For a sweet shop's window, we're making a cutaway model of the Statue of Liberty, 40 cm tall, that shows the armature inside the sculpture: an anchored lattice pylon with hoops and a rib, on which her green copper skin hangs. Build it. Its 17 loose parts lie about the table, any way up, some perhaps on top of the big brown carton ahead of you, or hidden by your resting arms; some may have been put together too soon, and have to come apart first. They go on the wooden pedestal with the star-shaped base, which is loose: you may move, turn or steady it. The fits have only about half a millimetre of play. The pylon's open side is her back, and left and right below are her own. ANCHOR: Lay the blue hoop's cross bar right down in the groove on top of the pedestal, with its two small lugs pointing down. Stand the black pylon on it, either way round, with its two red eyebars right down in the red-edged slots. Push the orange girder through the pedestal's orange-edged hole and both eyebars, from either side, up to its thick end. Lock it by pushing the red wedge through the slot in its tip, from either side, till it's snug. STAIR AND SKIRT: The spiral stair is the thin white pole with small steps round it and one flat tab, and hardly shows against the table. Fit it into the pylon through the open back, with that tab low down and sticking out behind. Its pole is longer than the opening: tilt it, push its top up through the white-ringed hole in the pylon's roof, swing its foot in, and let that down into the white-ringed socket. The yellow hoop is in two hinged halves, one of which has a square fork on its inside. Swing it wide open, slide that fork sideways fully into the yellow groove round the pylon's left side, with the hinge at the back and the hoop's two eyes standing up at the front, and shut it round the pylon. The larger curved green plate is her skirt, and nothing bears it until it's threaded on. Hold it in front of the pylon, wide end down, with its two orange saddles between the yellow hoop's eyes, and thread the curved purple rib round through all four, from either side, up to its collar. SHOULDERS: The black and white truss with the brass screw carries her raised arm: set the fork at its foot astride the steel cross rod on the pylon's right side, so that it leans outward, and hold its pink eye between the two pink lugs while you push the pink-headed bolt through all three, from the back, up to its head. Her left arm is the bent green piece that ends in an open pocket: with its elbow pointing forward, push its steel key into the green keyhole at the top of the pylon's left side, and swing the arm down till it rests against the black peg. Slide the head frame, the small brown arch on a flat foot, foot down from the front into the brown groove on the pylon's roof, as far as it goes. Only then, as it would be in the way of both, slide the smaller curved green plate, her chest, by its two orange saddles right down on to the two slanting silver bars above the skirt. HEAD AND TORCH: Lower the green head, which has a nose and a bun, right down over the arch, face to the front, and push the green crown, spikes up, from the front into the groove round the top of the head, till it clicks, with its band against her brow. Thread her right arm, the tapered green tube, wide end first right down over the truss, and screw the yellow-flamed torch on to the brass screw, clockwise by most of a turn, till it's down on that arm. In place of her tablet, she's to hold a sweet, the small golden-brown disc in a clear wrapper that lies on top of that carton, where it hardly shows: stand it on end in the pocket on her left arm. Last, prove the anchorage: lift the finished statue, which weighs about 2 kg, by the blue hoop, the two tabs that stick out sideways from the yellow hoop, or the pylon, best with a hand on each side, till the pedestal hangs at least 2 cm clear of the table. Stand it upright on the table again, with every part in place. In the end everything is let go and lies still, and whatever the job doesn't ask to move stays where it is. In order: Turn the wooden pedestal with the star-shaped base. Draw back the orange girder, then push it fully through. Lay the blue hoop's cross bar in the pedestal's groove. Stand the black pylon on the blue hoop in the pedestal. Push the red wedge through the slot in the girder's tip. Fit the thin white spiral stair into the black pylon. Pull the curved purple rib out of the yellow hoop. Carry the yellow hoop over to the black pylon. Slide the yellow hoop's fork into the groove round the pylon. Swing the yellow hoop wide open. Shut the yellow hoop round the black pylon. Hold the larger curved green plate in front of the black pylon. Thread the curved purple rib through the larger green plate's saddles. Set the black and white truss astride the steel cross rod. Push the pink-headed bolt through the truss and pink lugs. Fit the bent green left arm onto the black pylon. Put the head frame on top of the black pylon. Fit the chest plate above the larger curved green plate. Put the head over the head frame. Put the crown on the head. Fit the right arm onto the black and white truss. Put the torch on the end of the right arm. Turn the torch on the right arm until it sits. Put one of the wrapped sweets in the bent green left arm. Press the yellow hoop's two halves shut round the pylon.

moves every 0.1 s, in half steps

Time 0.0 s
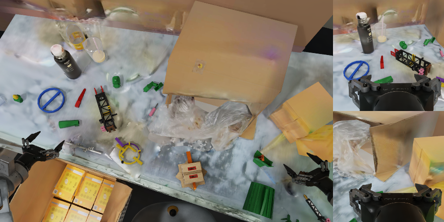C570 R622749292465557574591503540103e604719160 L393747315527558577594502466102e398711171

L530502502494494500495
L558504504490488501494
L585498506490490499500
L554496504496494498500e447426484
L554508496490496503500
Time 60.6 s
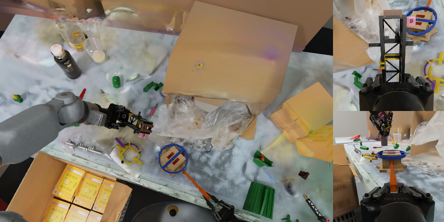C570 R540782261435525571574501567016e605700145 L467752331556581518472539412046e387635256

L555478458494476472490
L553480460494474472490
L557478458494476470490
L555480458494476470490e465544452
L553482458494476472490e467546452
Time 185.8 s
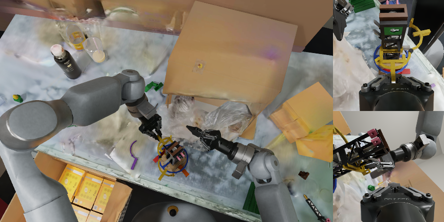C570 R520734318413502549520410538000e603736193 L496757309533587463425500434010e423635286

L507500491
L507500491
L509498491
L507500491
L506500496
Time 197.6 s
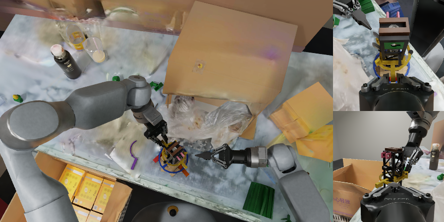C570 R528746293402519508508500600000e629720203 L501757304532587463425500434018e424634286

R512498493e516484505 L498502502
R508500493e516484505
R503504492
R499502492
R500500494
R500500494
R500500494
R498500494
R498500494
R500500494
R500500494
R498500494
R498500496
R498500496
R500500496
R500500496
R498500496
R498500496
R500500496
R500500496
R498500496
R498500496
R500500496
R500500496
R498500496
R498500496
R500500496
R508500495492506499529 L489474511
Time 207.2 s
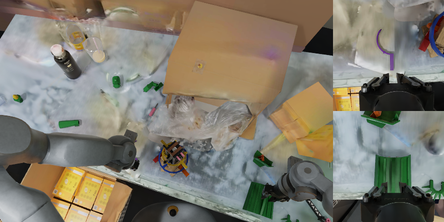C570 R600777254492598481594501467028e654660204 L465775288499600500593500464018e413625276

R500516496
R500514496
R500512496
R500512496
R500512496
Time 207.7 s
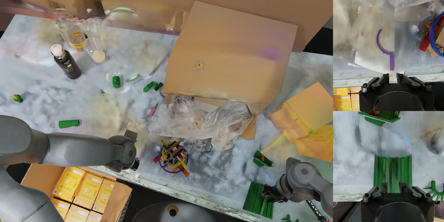C570 R600780254492598481594501467028e654660206 L465775288499600500593500464018e413625276

R500512498
R500508498500500500472
R500504498500500500472
R500502500500500500482
R500502500500500500492
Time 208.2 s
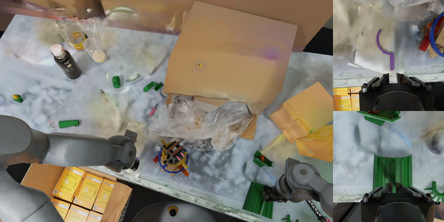C570 R600781253492598481594501467009e654660205 L465775288499600500593500464018e413625276

R500502500500500500492
R500502500500500500492
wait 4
R500478500
R500456500
R502450500514502503492
R508454493524502504492
R510464477530504504492
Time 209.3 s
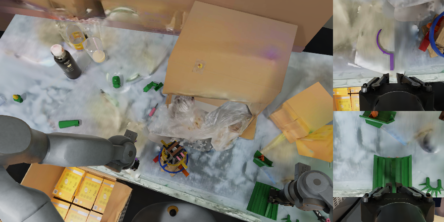C570 R602772252491599492594505466009e649659186 L465775288499600500593500464018e413625276

R512472475534504504492e439454348
R513478463534506504492
R517482459534506504492
R515484459534506504492
R515484461534508504492
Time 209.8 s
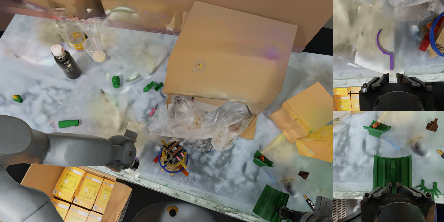C570 R607766246489596526593519468009e625649150 L465775288499600500593500464018e413625276

R517484463534508506492
R519486461534508504492
R525488458534508504492e369486433
R523488456534508504492e371512439
R530486464536510501492
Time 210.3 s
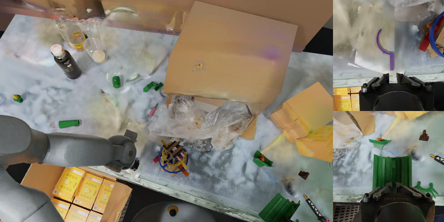C570 R611762238488581558591533474009e594644131 L465775288499600500593500464018e413625276

R526488464534508504492
R526490464534506504492e418542474
R528490464534506502492e424556475
R524490474536504501492
R517494479536500501492
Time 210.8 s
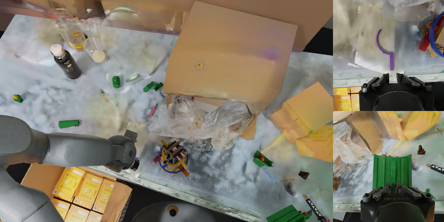C570 R616757231487557581589542484009e579653126 L465775288499600500593500464018e413625276

R502500500532490498492
R489506519530482496492e536552505
R475508544526474494492e561548512
R466514555520470493492
R460510563515468491492
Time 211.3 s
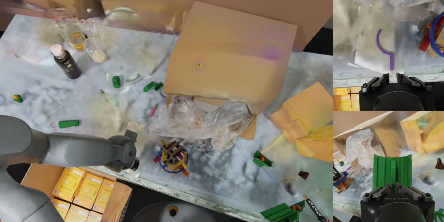C570 R611759239472539588591539512009e588666128 L465775288499600500593500464018e413625276

R461508565515468491492
R473504544512478495492
R473506544510480493492e550530523
R466510551511472491492e556538530
R471504544510478495492
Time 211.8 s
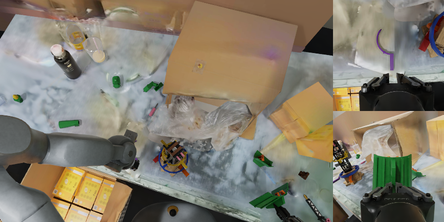C570 R603761252455532583588531536009e601676134 L465775288499600500593500464018e413625276

R473506544510480493492
R464510551511472491492
R473502544512478493492
R475504544512478493492
R466512551511472491492
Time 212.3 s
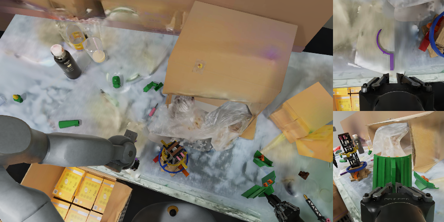C570 R595763263441529575581521555009e610686142 L465775288499600500593500464018e413625276

R473504546510480493492
R473504542510480495492
R466510551514472493492
R475504544512478493492
R477506542510480493492
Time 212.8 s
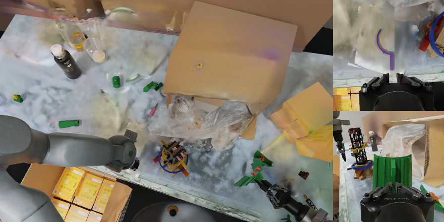C570 R588765274429526565569511571009e620696154 L465775288499600500593500464018e413625276

R471512540510478493492
R473506546512478493492
R486504523506488496492
R491510515504492498492
R491520513504492498491
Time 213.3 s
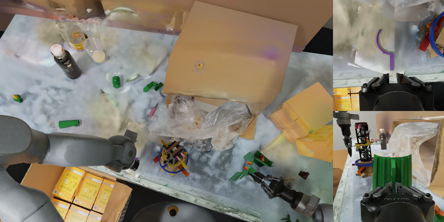C570 R583768281422525557560504580009e625702164 L465775288499600500593500464018e413625276

R491518515504492498492
R493514513502494498492
R495512508502494498492
R494508506502494498492e497518512
R496508506e495516510
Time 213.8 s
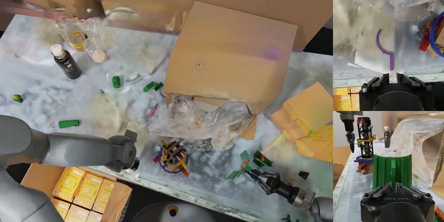C570 R582771284419526553556502583009e626706169 L465775288499600500593500464018e413625276

R497506508504498500492
R496508506
R494508506502496498492
R496506504
hold
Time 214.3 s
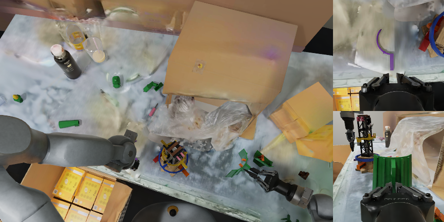C570 R581773285419526553554500584009e626708171 L465775288499600500593500464018e413625276

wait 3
R500502500
R500508500
R500510498
R500510498
R500510500500502500492
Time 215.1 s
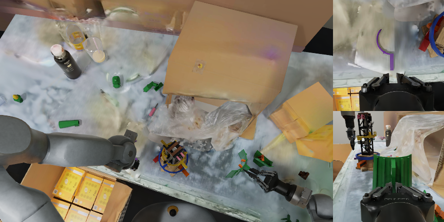C570 R581775285419526552554500584009e626709171 L465775288499600500593500464018e413625276

R500510500
R500506500
hold
hold
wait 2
R500500500500502500514
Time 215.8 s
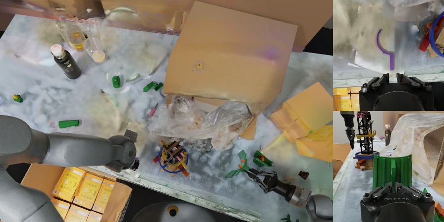C570 R581776285419526553555500584009e625710171 L465775288499600500593500464018e413625276

R500500500500502500511
R500500498498500500508
hold
hold
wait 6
R523490484
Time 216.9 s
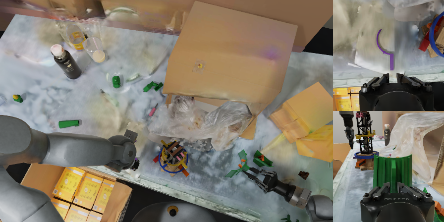C570 R582775284419526553555501584018e625708171 L465775288499600500593500464018e413625276

R546482469498500498500
R554484466
R534486477491500485500
R519486489484500473500
R504474496484496471510
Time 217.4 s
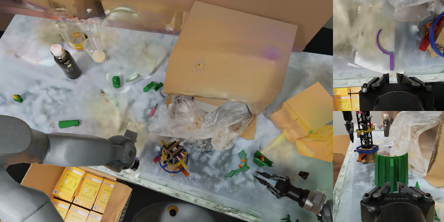C570 R591772279424541550556501583019e630697166 L465775288499600500593500464018e413625276

R496476496484496471511
R494478498484498471508e513458487
R494478498484498473500e512464493
R496476500484498473500
R496478500482498471500
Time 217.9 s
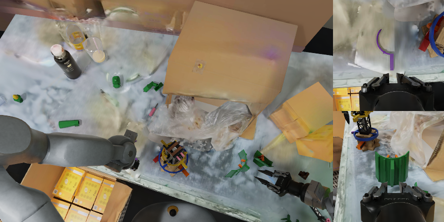C570 R591767279438567540556502583028e635686165 L465775288499600500593500464018e413625276

R496478500484496471500
R496476500484496471500
R496478500484498471500
R494478500484498473500
R496486500491496485500
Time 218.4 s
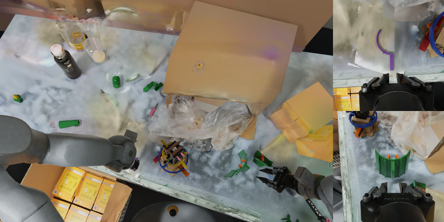C570 R591763278456585528555501583028e641679171 L465775288499600500593500464018e413625276

R496494504500496494500
hold
hold
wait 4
R483516511
R468528522
